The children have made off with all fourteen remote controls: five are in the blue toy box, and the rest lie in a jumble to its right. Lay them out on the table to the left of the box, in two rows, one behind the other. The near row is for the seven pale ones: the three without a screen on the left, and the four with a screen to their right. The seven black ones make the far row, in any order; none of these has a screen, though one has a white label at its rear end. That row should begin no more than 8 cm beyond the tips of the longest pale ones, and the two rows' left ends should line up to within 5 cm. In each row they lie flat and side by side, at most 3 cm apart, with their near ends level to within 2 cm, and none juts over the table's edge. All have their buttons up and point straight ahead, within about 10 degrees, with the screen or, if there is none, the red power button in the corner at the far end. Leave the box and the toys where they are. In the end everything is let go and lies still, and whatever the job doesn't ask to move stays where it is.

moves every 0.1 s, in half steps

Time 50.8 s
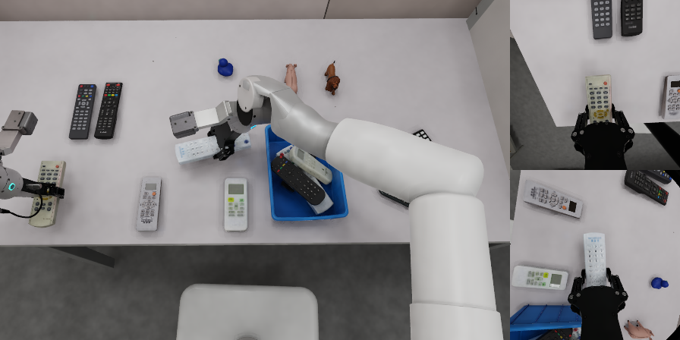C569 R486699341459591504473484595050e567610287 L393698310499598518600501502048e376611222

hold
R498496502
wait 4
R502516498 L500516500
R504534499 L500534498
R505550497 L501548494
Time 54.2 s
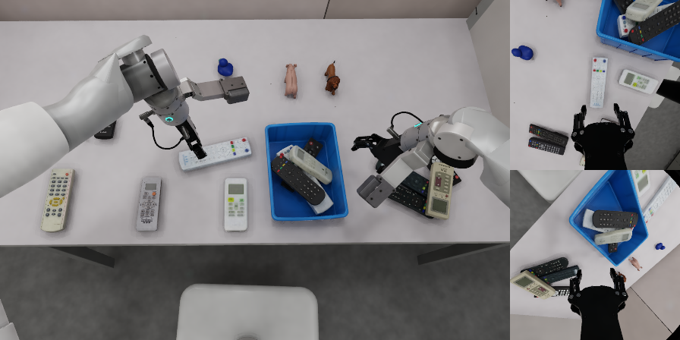C569 R575680326479595522422471555070e627600241 L479686339517598507538500407066e420594274

R639500479513482484500e532532414 L561516526502526500500
R639504479512482486500 L542520517502518500500
R641506480512480486500 L519514511500508500500
R643508480513482484500 L503506505
R628512484511486483500 L495502503
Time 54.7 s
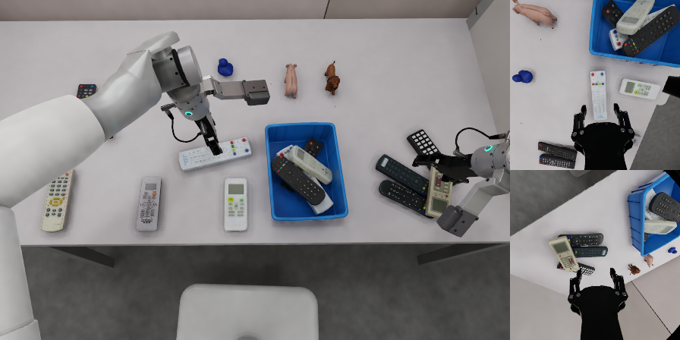C569 R606682321486595528410476536070e632606224 L486688342519598506527500404066e430596278

R612516483508486485500
R583518487506490489500
R562522490503494492500
R533514495501496494500
R517506497
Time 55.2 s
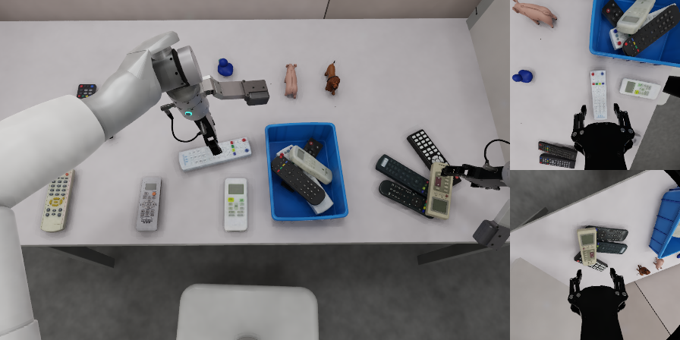C569 R624685318490594531405482526070e632607219 L486688342518598506527500404066e430596278

R506500501
R506500501
R506500501
R506500501
R504500501
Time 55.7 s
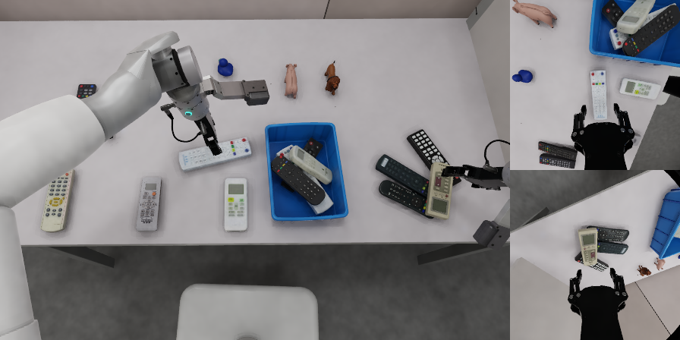C569 R624686318491595531405483526070e632607219 L486688342518598506527500404066e430597278

hold
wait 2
R500518502498502498500 L498520498
R499538504497502495500 L498540498502500500500
R498562500493502495500 L497562495
R500572498493502495500 L497572493502502500500
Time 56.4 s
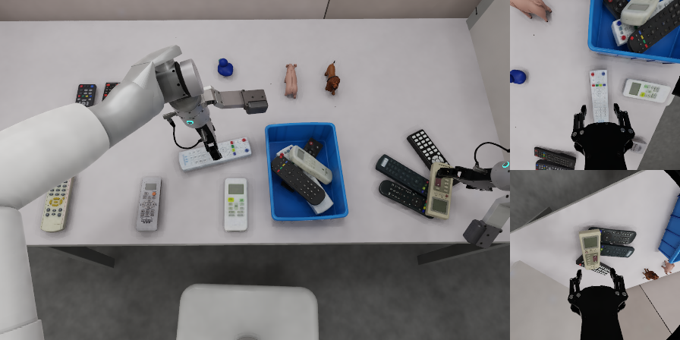C569 R625693319495595530405486528070e632607223 L486697342518598507527502404066e430601279

R499570496494500497500 L499572496
R501564496 L498564498
R501548494 L500548500
R501536494 L500536500
R501520496498500500460 L500518502500500500460
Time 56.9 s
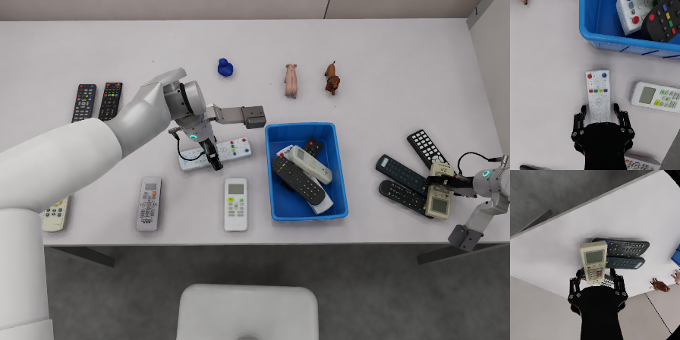C569 R625705319496596528405488529064e631607229 L486710341518598507526502404060e431608280

R501510496498500500460 L498506500500500500460
R500502498500500500460 L500498502500500500460
R500502500500500500460 L500498500500500500460
R500502500500500500460 L500498502500500500460
R500502498500500500460 L500498502500500500460
